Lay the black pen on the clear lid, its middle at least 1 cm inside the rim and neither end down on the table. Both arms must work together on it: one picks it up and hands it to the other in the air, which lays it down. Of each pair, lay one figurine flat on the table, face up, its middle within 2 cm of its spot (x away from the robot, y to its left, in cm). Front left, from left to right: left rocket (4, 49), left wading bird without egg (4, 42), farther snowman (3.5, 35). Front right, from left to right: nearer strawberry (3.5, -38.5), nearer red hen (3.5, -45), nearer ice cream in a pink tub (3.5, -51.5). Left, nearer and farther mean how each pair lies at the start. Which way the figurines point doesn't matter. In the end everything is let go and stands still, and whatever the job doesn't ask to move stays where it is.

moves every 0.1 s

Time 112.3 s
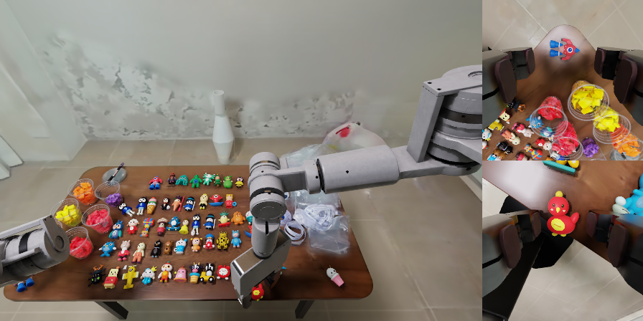C543 R511696311500600500584500555079e588560324 L324665324493599493430500572100e373618299 E500543

R501499499500500500471
R500500500500500500474
Re503508500
R500501500500500500505e503510500
hold
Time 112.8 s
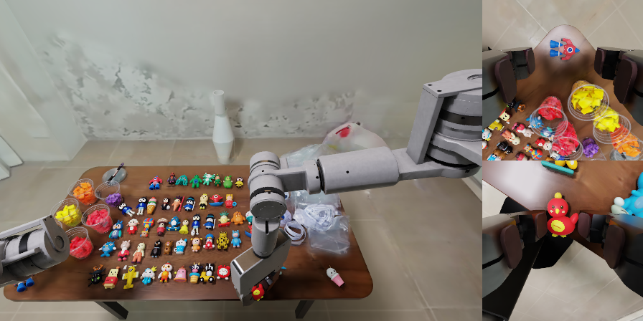C543 R511695312500600500584500554050e589561324 L324665324493599493430500572100e373618299 E500543

hold
hold
hold
hold
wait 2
R500495500
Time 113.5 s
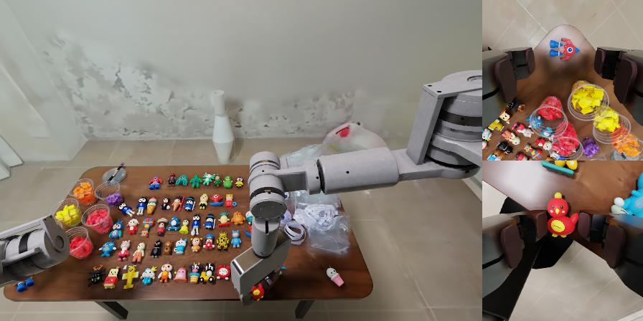C543 R511695311500600500584500554050e589561324 L324665324493599493430500572100e373618299 E500543

R501490500
R500484500
R500479501
R500478501
R500478501e504493500
